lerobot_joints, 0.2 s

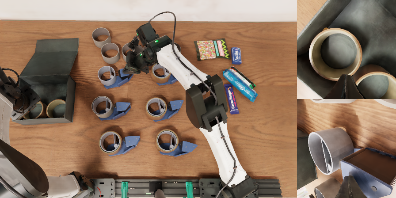R joints 30 150 131 -47 -41 35, 453 126 64, -6 71 -70, 3 -70 -72, 0. L joints 33 94 65 -42 -4 -10, 292 463 112, 23 25 -94, 71 -70 -1, 0. Camera 77 38 777, 33 -1 -94, -1 -100 1
{"right_j1.pos": 29.8, "right_j2.pos": 149.8, "right_j3.pos": 131.0, "right_j4.pos": -47.1, "right_j5.pos": -41.3, "right_j6.pos": 34.6, "right_grip.pos": 0, "left_j1.pos": 33.3, "left_j2.pos": 93.7, "left_j3.pos": 65.0, "left_j4.pos": -41.6, "left_j5.pos": -3.9, "left_j6.pos": -10.5, "left_grip.pos": 0}

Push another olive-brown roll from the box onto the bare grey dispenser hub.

{"right_j1.pos": 30.1, "right_j2.pos": 150.8, "right_j3.pos": 130.8, "right_j4.pos": -47.8, "right_j5.pos": -40.1, "right_j6.pos": 34.3, "right_grip.pos": 0, "left_j1.pos": 33.8, "left_j2.pos": 96.0, "left_j3.pos": 63.2, "left_j4.pos": -37.9, "left_j5.pos": -3.2, "left_j6.pos": -9.5, "left_grip.pos": 0}
